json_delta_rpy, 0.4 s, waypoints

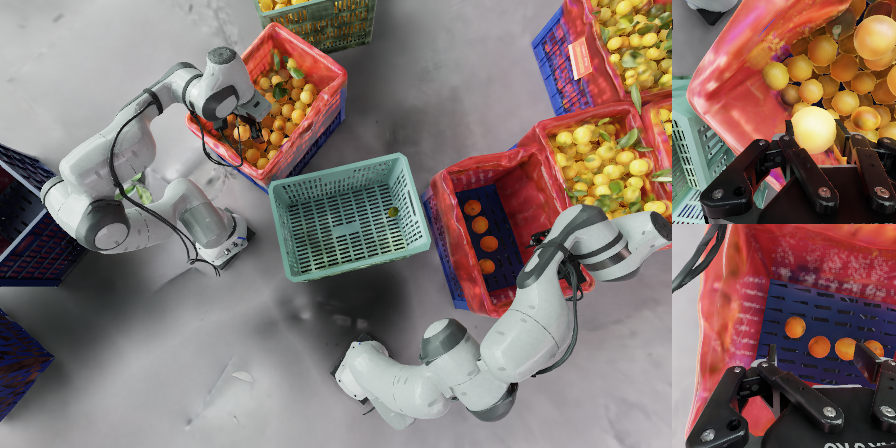R 583 -498 350, -24 8 -97, 38 92 -1, 79. L 331 430 309, -7 -13 -99, 61 78 -14, 43. Camera 127 -99 1350, 13 12 -98, 66 -75 0

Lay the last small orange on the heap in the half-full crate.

{"right": {"position": {"x": -0.1, "y": 0.0, "z": 0.0}, "grip": 0.91}, "left": {"position": {"x": 30.3, "y": 24.2, "z": -100.2}, "rotation": {"roll": -0.8, "pitch": -1.5, "yaw": -0.3}, "grip": 0.04}}
